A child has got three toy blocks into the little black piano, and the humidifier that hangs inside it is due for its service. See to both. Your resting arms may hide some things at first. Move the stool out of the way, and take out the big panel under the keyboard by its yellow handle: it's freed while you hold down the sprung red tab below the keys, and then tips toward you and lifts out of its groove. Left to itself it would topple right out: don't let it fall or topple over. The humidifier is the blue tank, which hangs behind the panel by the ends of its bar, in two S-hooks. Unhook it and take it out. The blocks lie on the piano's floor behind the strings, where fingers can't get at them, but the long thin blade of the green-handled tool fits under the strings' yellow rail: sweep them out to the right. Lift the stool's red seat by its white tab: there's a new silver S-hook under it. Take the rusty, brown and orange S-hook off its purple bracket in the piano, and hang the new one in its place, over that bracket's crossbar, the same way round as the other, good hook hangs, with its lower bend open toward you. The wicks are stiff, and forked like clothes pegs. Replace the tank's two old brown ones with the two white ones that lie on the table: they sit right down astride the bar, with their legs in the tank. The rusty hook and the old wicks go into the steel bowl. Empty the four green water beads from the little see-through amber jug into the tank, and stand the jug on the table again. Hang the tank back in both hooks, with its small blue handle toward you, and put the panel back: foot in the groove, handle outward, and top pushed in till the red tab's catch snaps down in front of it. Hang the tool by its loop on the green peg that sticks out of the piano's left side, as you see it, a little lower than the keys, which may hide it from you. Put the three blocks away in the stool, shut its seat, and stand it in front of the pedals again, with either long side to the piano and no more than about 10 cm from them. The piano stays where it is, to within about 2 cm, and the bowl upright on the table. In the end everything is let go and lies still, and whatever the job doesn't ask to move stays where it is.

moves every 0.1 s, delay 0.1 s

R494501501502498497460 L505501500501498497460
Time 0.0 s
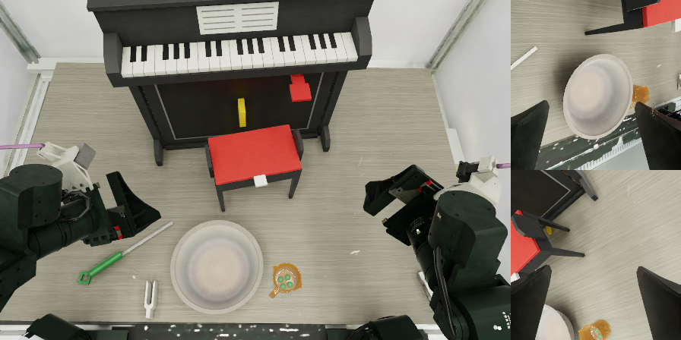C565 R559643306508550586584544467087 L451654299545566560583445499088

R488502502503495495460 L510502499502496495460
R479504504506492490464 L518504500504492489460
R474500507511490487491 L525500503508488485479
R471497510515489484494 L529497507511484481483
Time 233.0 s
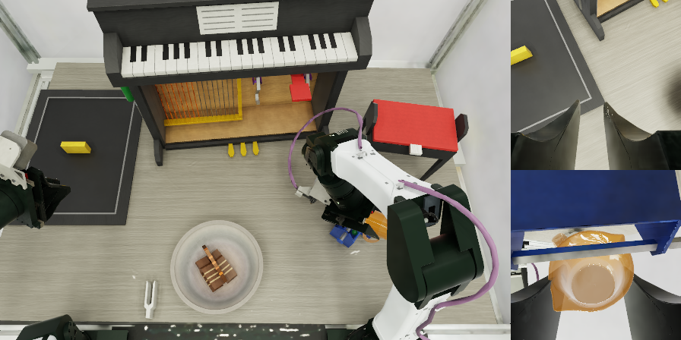C565 R570689302552583481549490587055 L417646310535550580592501460026

R502498498
hold
hold
hold
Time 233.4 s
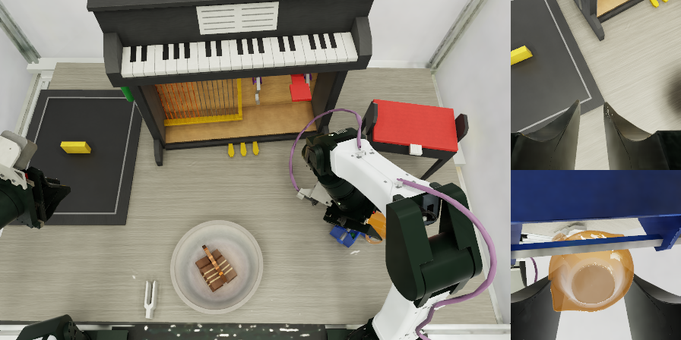C565 R571689302554581479548491587055 L417646310535550580592501460026

hold
hold
hold
hold
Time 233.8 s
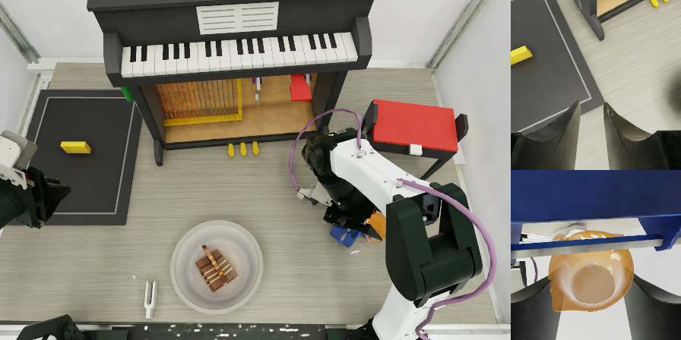C565 R571689302554581479548491587055 L417646310535550580592501460026

hold
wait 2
R495507505503498508490 L502502497500503502516
R491512509506497515490 L504504495500506505516
R491513508510497519490 L507508490501512509513
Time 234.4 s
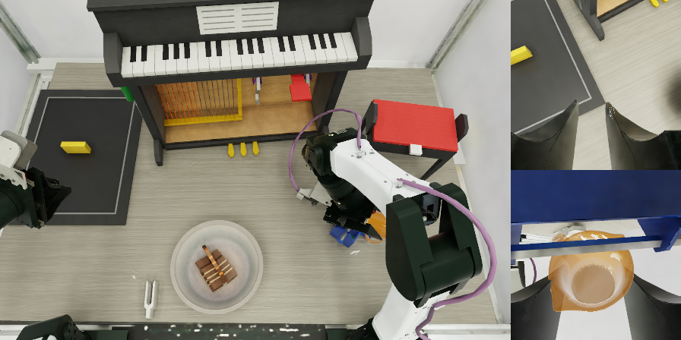C565 R570689302553583480547491588055 L417646310535550580591502459035

R494511504511498521490 L510512486502517513500
R497508502512499521490 L512515481502521515500
R497508503511499521490 L516518478502524516500
R496509504511498522490 L517521477501526517500
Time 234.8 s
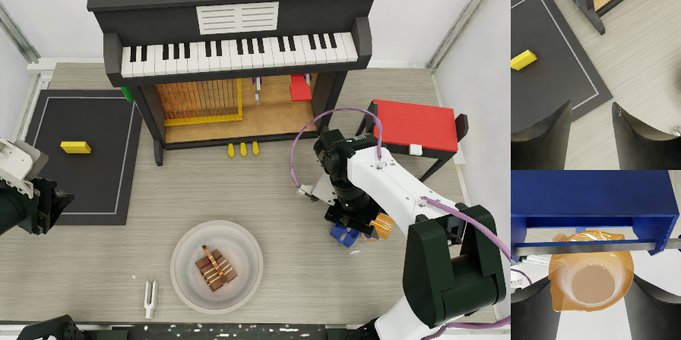C565 R569691303538592489547491588055 L418647308537551577585514449042

R494510504511497522490 L517523476501526517500
R494509503512497524490 L517523476500527517500
R493506504514497525490 L516524476500526517500
R493503504515496527490 L516523476500526517500
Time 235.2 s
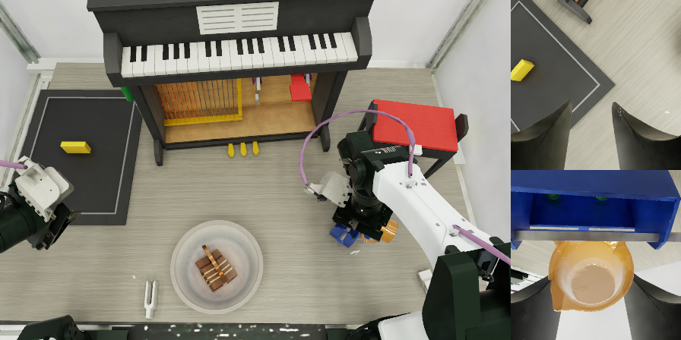C565 R570692302521598498548491587055 L422651303545557569568529433042

R493501505516496527490 L515524475500526517500
R491500498513495528490 L514524475501525518500
R490500492511495529490 L512524475501524519500
R488495490511495530490 L510525475500524520500
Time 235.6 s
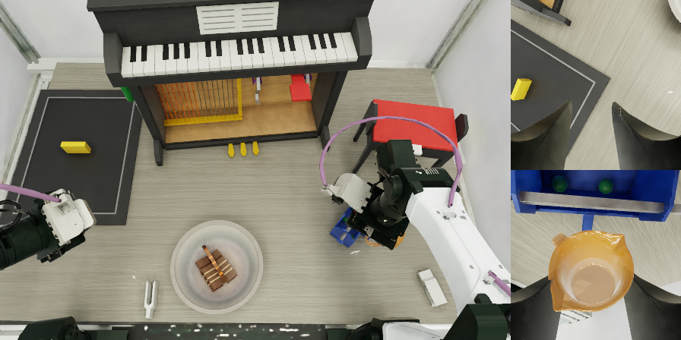C565 R572691299499600509550492586055 L427656297551562559544540420042

R487490490512495531490 L508525476500522520500
R486480495514496531490 L506526476500522520500
R485473498516497530490 L505527476500521520500
R476471501516496530490 L504525476500521520500
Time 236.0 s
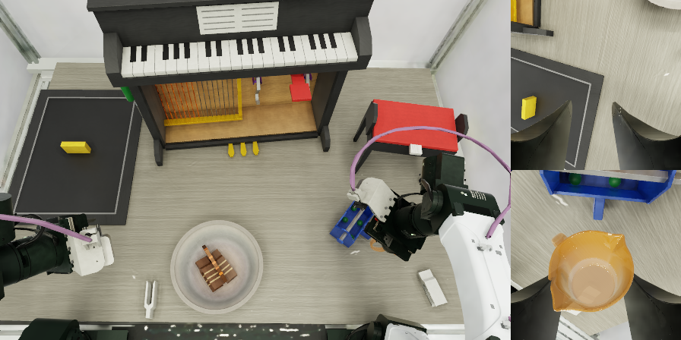C565 R573687295477595520553495584055 L432660291553569549517549414042

R468468506517494529490 L504525477500521521500
R455469512518491527490 L503525478500520521500
R447471516518489526490 L501525478500519521500
R455478515515491521490 L497521484499512517500
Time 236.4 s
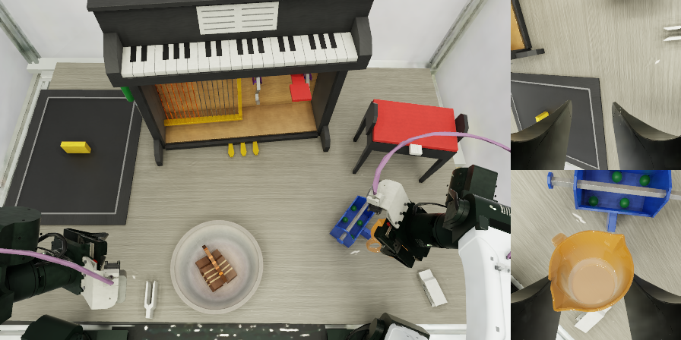C565 R567680294457586529552497585055 L436664285552575540488553416042

R452481511513488521490 L496520485500512516500
R450484508511487522490 L496519485500512517500
R454487506509488520490 L496518486500511515500
R450488502509487522490 L498519484500513517500
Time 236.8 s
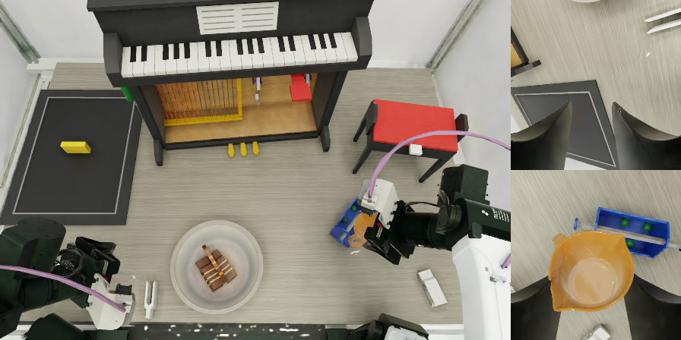C565 R556676295443576530543496590055 L438668281548581534468553421042

R449488501509486523490 L496520484501513518500
R457490501508489520490 L495518487500510516500
R455490499508488521490 L495520486500511517500
R454491497508487523490 L494520487501511518500
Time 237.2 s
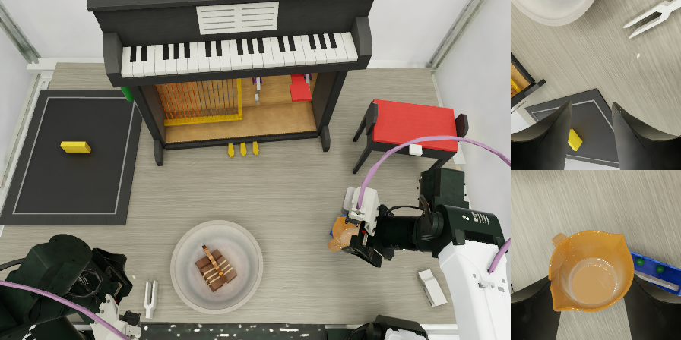C565 R545675293431567525531496595055 L441671277544585529449550430042

R449494493508484525490 L497523483501515521500
R447495489508481526490 L498524481502517522500
R451496488506483526490 L495523484503515522500
R453497487505483527490 L494523485504514522500
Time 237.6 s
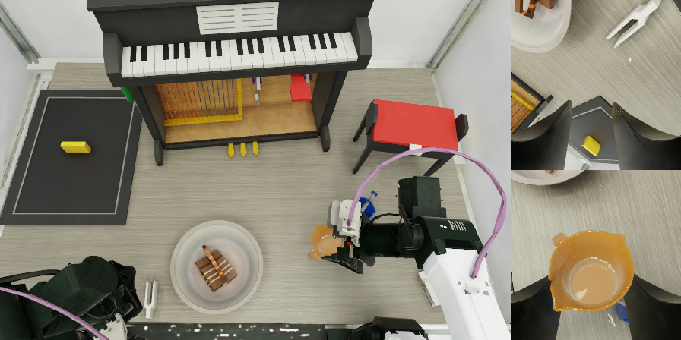C565 R533676289419556516517496599055 L444675271537590522429543444042

R455498487505484527490 L493521486505514522500
R456499486505484527490 L494521487505515522500
R460504485505484524490 L494520488506516522500
R463508484504484523490 L494519488506516522500
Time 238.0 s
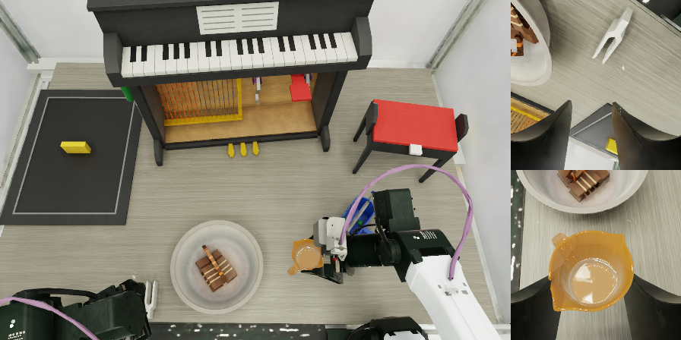C565 R523681283410543504502496600055 L447680265526595519413531462042

R472514489504487518490 L494518488506517522500
R479521493504490514490 L494518488507517521500
R486520498503494511490 L494517490507518521500
R489517499502496511490 L495516490508519520500
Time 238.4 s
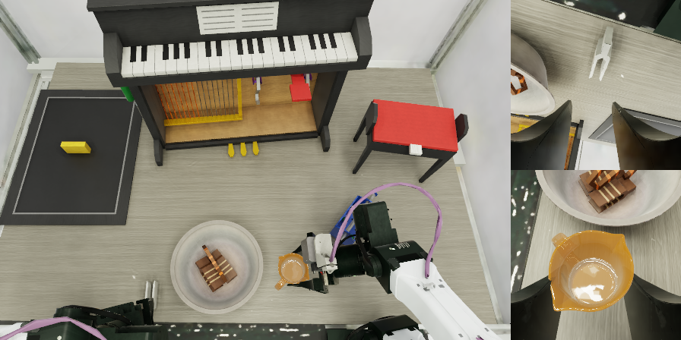C565 R517690278407536494492495600055 L449685260512598518403515482042

R491507500502497510490 L493511496507513515500
R491503500502497510490 L492507501506508511500
R491502499501497510490 L491502505504503506500
R492505497499497510490 L491501506504502505500
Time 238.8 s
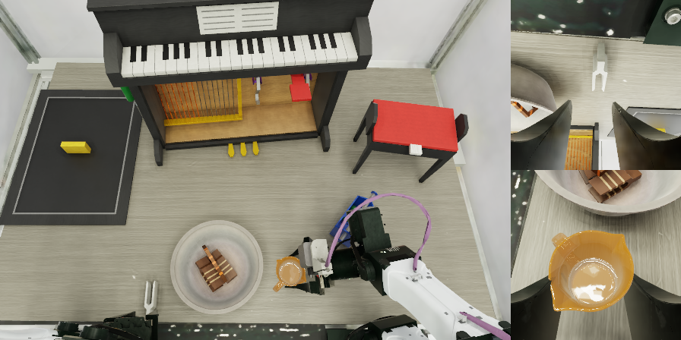C565 R517696278407536495492493599055 L450688256504598520400505495042

R492505494497497509490 L491501506504502505500
R492501494498497509490 L491501506504502505500
R492498495499497510490 L491502505503501505500
R492498495499497510490 L491502504503501504500
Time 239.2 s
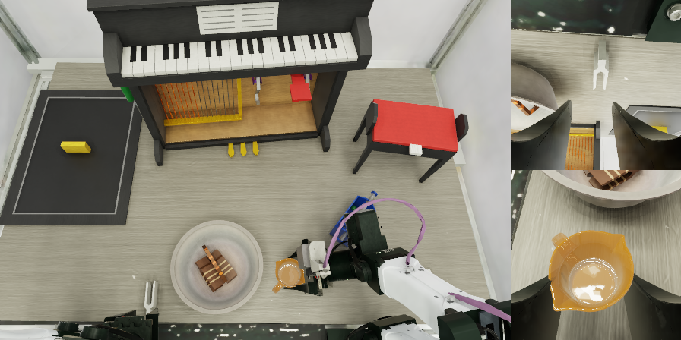C565 R517700278407536494492494600055 L450688257504598522400505496042

R493498492497497509490 L492501502502500504500
R495500489495497507490 L494500501
R496501488494498506490 L497499500
R497501488494498505490
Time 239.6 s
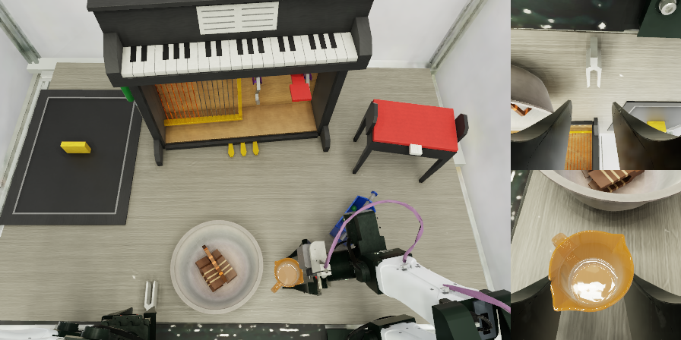C565 R516701278406533493491494599055 L448689258500597524400501496042

R497501489495498505490
R498501490495498504490
R498501490495498504490
R498500490495499504490
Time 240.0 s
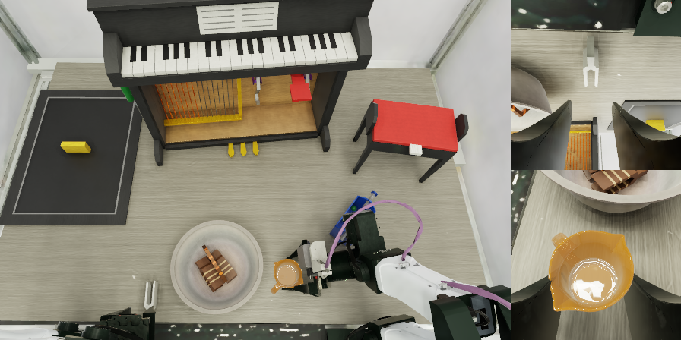C565 R515701278405531492490495599055 L447689258499597524400500496042

R498500491496499503490
R498500492496499503490
R499500494497499502490
R499500497
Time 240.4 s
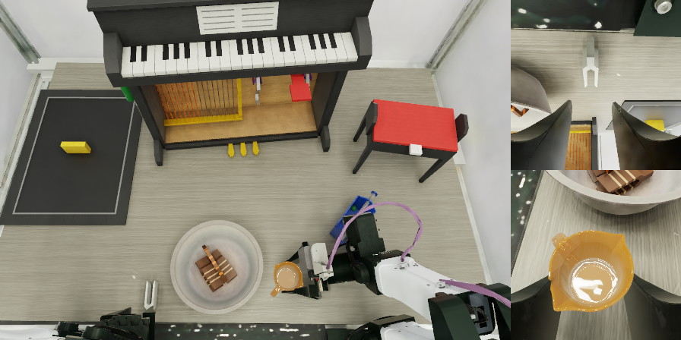C565 R515701276405529491490497599055 L447689258499597524400500496042

hold
hold
hold
hold
R500500500500500500531 L508507499499501496500
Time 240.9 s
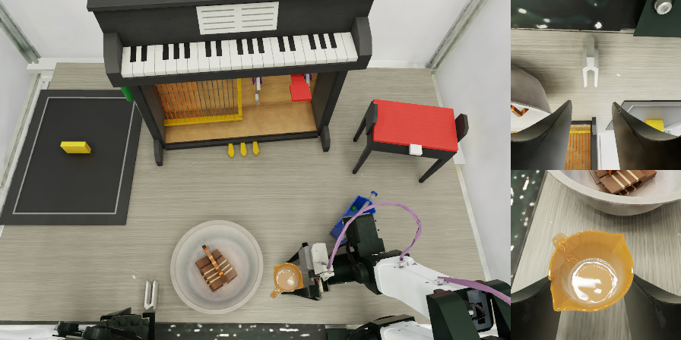C565 R515701275405528490489499599055 L447689258499597524400500496042

R500500500500500500531 L515514497499501493500
R500500500500500500530 L513522497499502494500
L507528497499502496500
R499499502 L502528498
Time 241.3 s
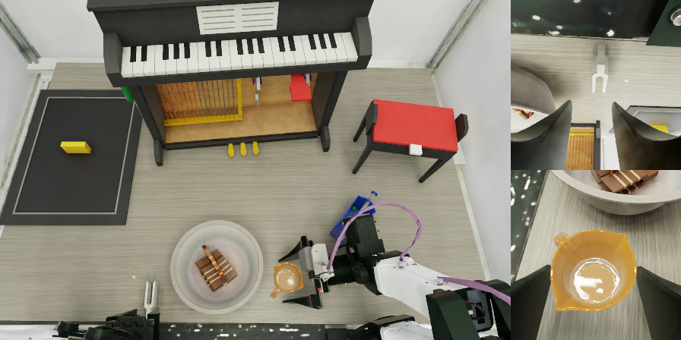C565 R515701275405528490489499599086 L450692258503597524400504496042

R499499502 L502525499499501498500
R502493495498499500500 L504521499
R506486488496498501500 L504520499
R508480489497498501500 L503519499
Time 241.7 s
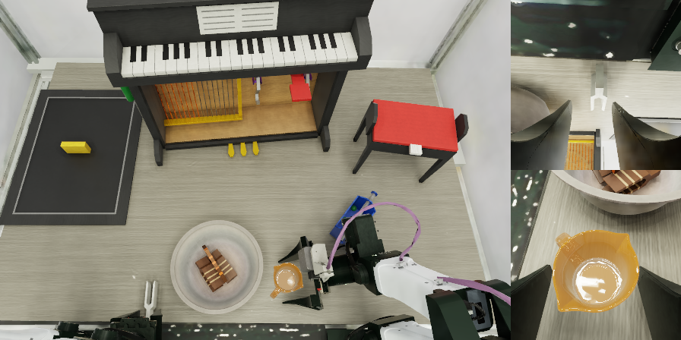C565 R515701274405529489489502599086 L450698257503597524400504497042

R507473495 L502519499
R507470498501499502500 L496519500500501501500
R507468497 L491519501500501504500
R509466498499500500500 L491515501500501504500
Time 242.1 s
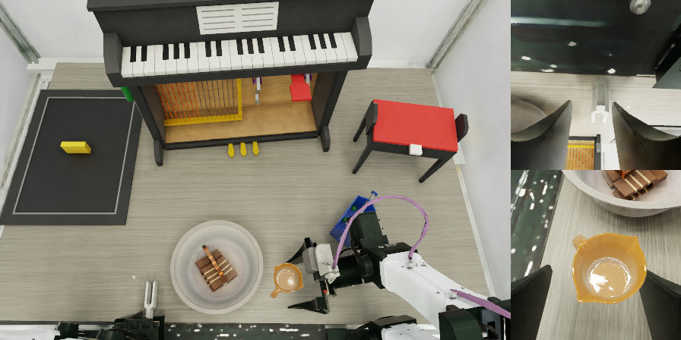C565 R517696272405530487487504599086 L449702257503597524400504497042

R511465498498500498500 L494510501
R513464502496504495500 L497506500
R516464505493507493500 L498506500
R520470507493511489500 L497506500
